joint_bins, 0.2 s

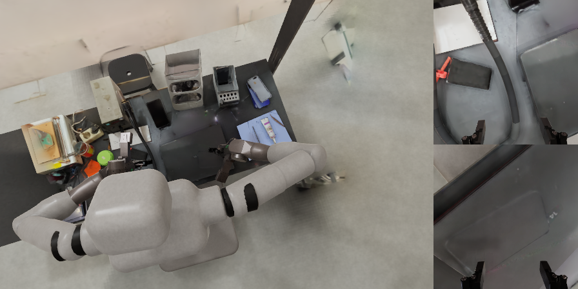R joints 35 69 -97 -102 -48 -3 20, 239 -236 79, 20 32 -92, 49 78 38, 70. L joints -26 50 75 -118 -102 28 58, 276 117 155, 25 -21 -95, -23 -96 16, 70. Camera 1 -172 1449, 20 -5 -98, -25 -97 0

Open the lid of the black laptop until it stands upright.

118 128 128 118 139 158 128 255 123 143 130 116 138 141 125 255
